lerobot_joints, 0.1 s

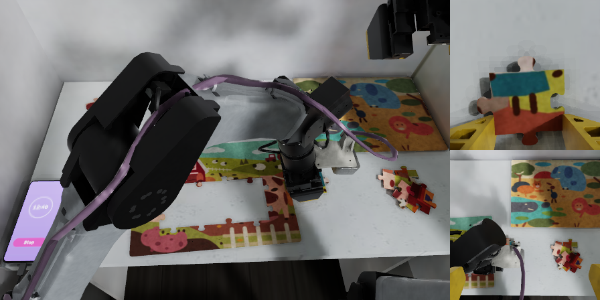R joints -12 77 98 -83 -6 -12, 277 -270 321, 49 0 -87, 2 -100 1, 94. L joints -55 132 98 -41 10 33, 261 -194 13, 1 -33 -95, -100 -1 0, 49. Camera -37 -8 571, 56 -4 -83, -5 -100 2
{"right_j1.pos": -11.7, "right_j2.pos": 76.6, "right_j3.pos": 98.2, "right_j4.pos": -82.8, "right_j5.pos": -5.9, "right_j6.pos": -11.5, "right_grip.pos": 100, "left_j1.pos": -54.9, "left_j2.pos": 131.6, "left_j3.pos": 98.1, "left_j4.pos": -40.6, "left_j5.pos": 10.3, "left_j6.pos": 32.7, "left_grip.pos": 52}

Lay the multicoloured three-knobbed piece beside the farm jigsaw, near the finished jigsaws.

{"right_j1.pos": -11.7, "right_j2.pos": 76.6, "right_j3.pos": 98.2, "right_j4.pos": -82.8, "right_j5.pos": -5.9, "right_j6.pos": -11.5, "right_grip.pos": 100, "left_j1.pos": -55.1, "left_j2.pos": 130.9, "left_j3.pos": 97.6, "left_j4.pos": -40.2, "left_j5.pos": 11.4, "left_j6.pos": 32.7, "left_grip.pos": 47}
